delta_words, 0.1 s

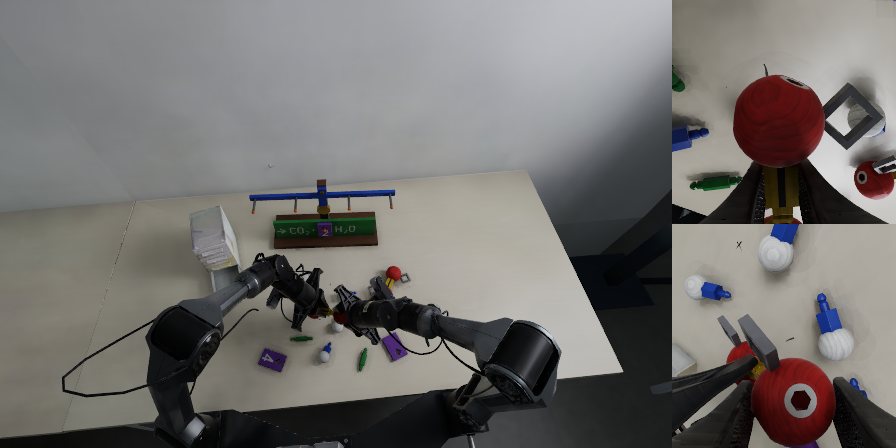R -7 882 317, -50 82 28, 55 55 -63, 45. L -64 905 341, 46 88 -10, 32 -6 95, 19. Camera 983, -2 83 56, 100 3 0

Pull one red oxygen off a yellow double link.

R right 7 up 1 near 4 tipnear 1 close 45 L left 9 down 9 away 4 tipleft 1 close 19
